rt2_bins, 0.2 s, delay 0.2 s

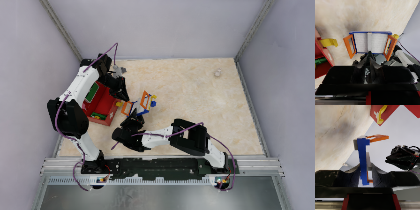R 265 115 111, 94 13 -30, 17 60 78, 32. L 315 163 174, 0 -58 -81, -7 -81 58, 11. Camera -107 -19 862, 48 3 -88, 0 -100 -3

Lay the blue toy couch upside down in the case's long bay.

0 128 128 128 128 128 128 255 128 128 128 128 128 128 225
